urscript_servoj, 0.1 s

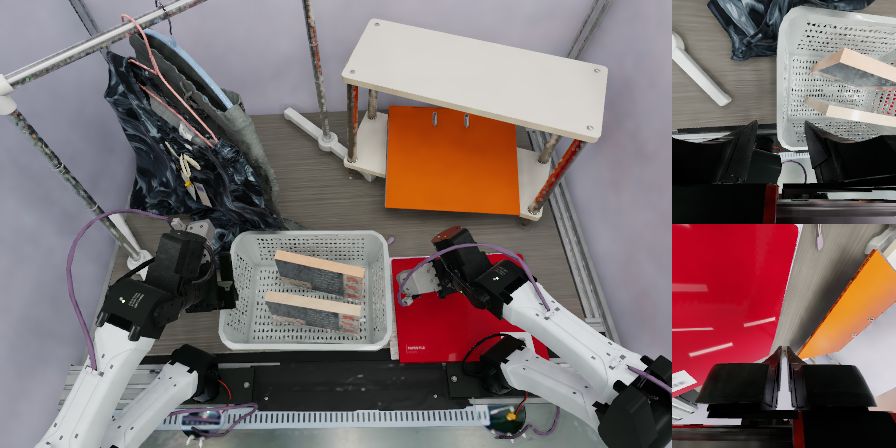R joints 35 52 34 -40 14 -77, 229 -240 106, 57 9 -82, 78 26 57, 7. L joints -22 39 51 -68 -8 -22, 143 256 170, 55 -9 -83, -1 -99 11, 72. Camera -175 4 961, 51 2 -86, -2 -100 -3
servoj([0.6028, 0.9126, 0.5960, -0.6920, 0.2443, -1.3355]) # right
rq_move(235) # right
servoj([-0.3860, 0.6837, 0.8906, -1.1927, -0.1325, -0.3785]) # left
rq_move(46) # left

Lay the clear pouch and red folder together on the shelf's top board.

servoj([0.8466, 0.8452, 0.6465, -0.8787, 0.3965, -1.0519]) # right
rq_move(223) # right
rq_move(45) # left
